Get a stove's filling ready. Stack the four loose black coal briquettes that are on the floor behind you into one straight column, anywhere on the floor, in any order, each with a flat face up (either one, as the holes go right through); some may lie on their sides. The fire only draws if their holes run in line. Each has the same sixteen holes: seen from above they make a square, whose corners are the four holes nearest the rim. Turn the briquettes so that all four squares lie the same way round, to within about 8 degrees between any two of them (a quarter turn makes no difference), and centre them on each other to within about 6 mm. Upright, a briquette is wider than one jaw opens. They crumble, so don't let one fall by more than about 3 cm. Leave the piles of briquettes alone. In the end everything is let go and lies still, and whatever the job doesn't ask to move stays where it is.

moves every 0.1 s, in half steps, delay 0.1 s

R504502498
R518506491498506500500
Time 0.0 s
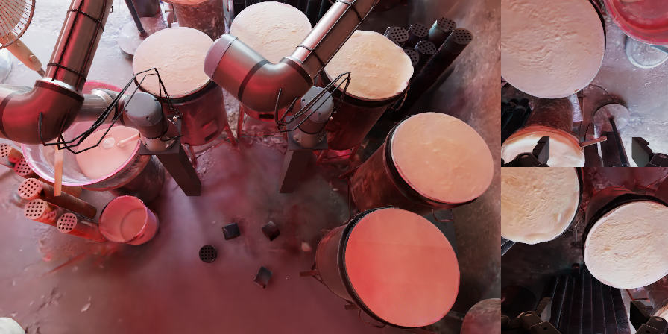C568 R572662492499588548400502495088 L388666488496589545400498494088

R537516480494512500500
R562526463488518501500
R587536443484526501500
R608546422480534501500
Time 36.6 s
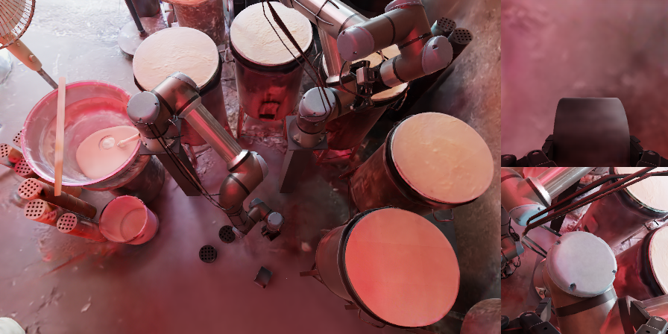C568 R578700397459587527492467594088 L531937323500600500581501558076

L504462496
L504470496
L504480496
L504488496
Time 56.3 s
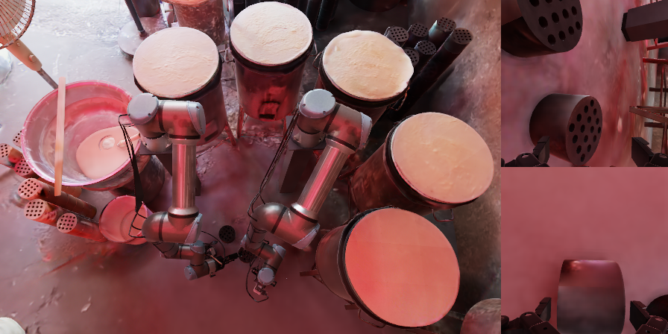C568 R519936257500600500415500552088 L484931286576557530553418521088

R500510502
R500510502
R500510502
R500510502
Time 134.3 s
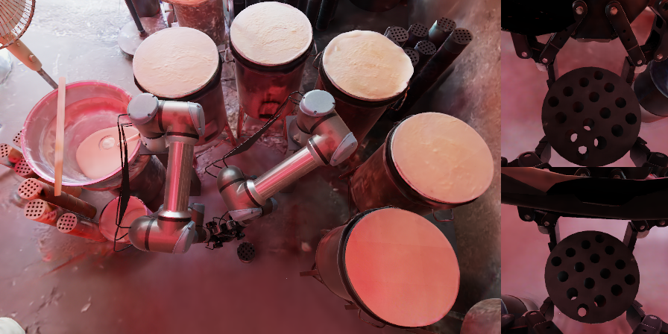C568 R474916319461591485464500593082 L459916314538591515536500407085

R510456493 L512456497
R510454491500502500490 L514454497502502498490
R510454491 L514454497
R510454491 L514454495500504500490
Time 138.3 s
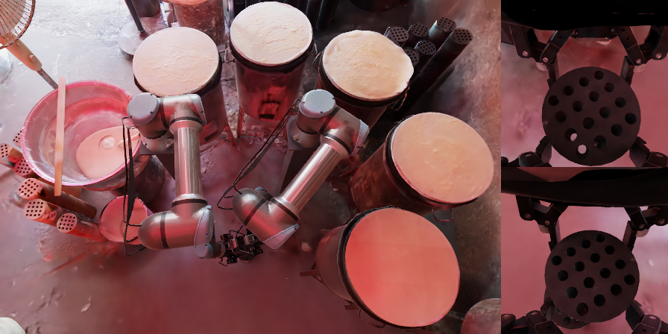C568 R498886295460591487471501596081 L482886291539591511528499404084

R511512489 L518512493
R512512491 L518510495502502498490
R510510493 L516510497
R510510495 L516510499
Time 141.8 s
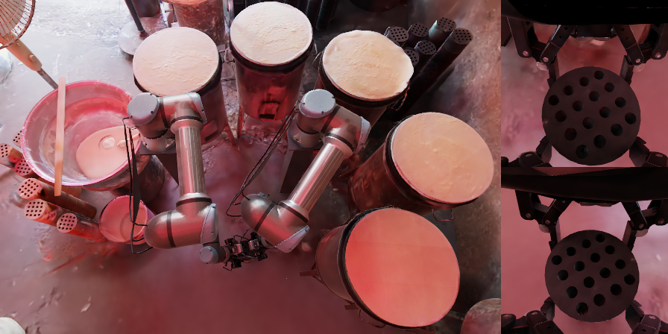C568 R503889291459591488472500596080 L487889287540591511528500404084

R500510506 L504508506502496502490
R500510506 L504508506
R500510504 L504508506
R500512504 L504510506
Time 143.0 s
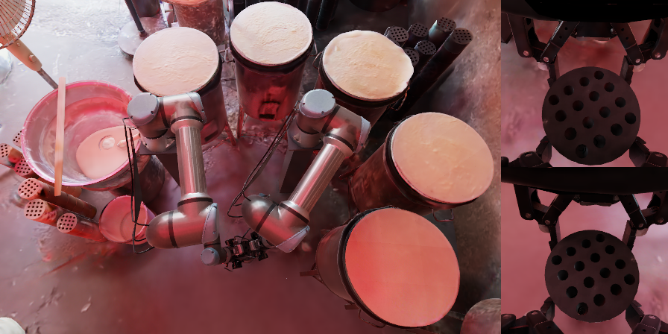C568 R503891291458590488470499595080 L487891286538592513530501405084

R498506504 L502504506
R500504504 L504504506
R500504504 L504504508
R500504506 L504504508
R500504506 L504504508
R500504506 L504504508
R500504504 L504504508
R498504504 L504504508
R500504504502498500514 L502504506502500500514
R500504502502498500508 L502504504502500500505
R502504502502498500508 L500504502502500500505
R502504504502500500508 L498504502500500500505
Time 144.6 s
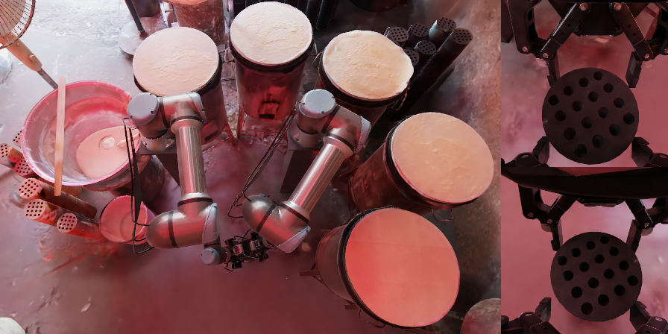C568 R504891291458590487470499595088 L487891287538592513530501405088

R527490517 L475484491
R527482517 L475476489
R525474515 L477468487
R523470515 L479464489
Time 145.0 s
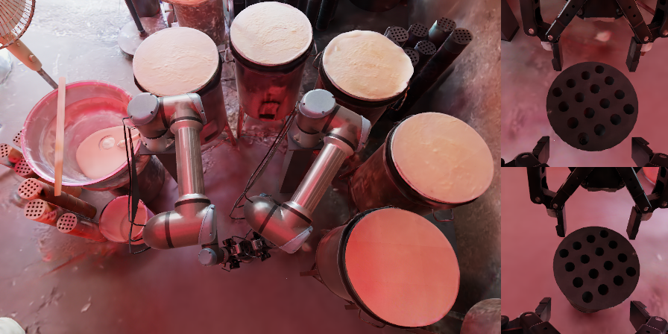C568 R506890291458590487470499595088 L484890286538592513530502405088

R521468513 L481462489
R521466513 L481460489
R519466513 L483460489
R519466513 L483460489
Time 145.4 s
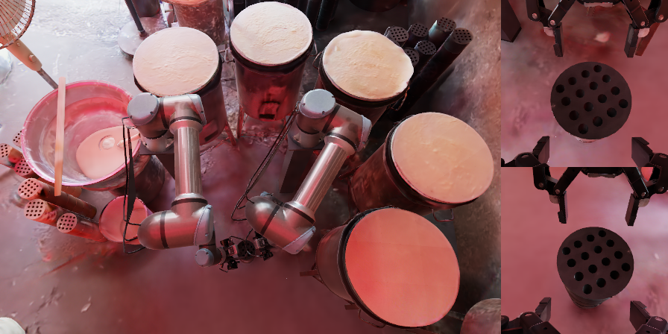C568 R509885292458590487470499595088 L481885285538592513530502405088

R517466513 L483460491
R517466513 L483460491
R517466513 L483460491
R517464513 L483460491
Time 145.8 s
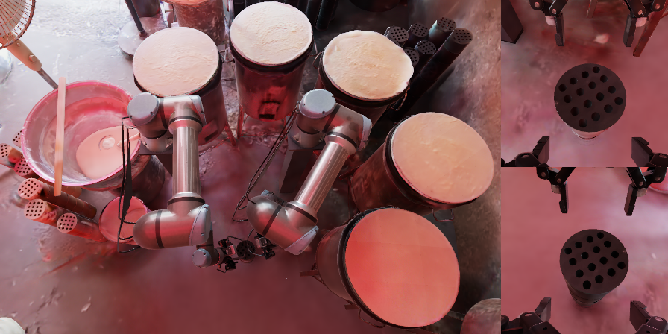C568 R511880293458590487470499595088 L479880285538592513530502405088

R519464513 L485460491
R519464513 L485460491
R515474511 L490468493
R511484509 L492478492
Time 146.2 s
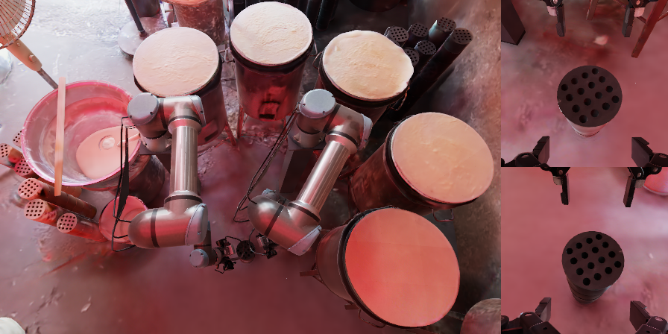C568 R513876293458590487470499595088 L478876284538592513530502405088

R505494510 L496486494
R502500508 L498492494
R500502508 L500496496
R500504506 L500498496
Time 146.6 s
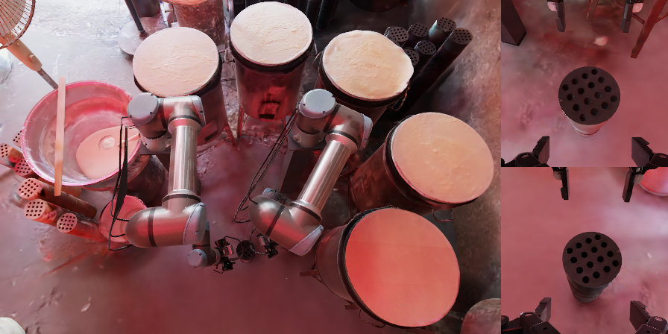C568 R514874294458590488470499595088 L477874284538592513530502405088

R500504504 L500500496
R500504502
hold
hold
hold
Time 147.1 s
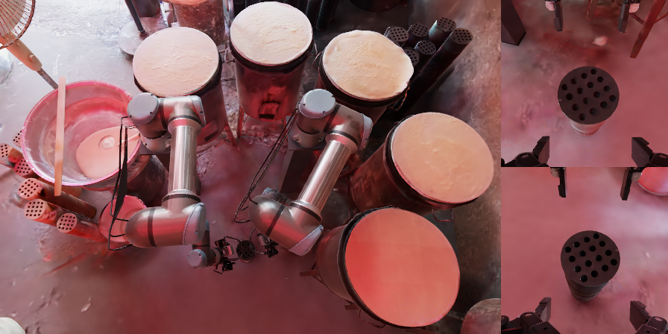C568 R514874295458590488470498595088 L477874284538592513530501405088

hold
hold
hold
hold
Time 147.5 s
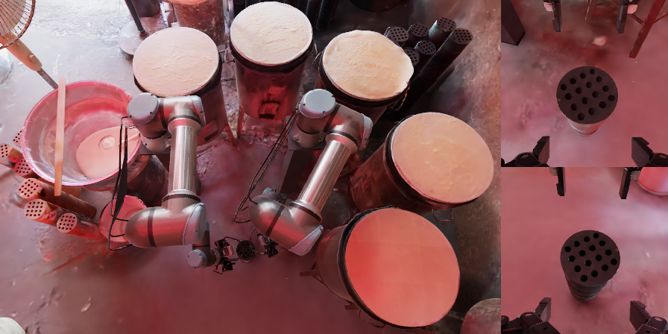C568 R514874295458590488470498595088 L477874283538592513530501405088

hold
hold
hold
hold
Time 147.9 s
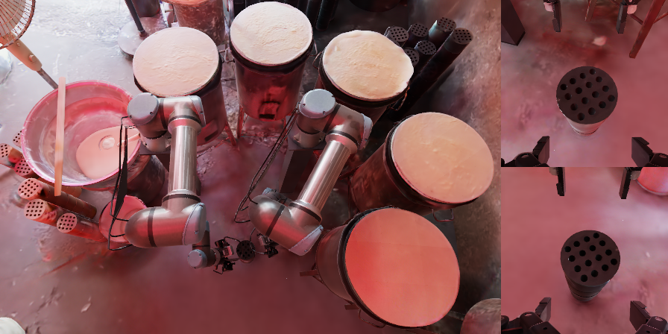C568 R514874295458590488470498595088 L477874283538592513530501405088

hold
hold
hold
hold
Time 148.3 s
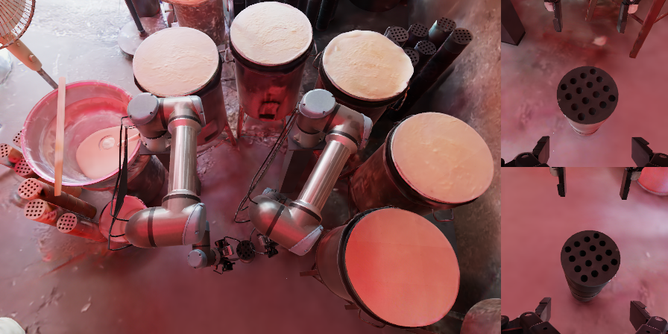C568 R514874295458590488470498595088 L477874283538592513530501405088

done
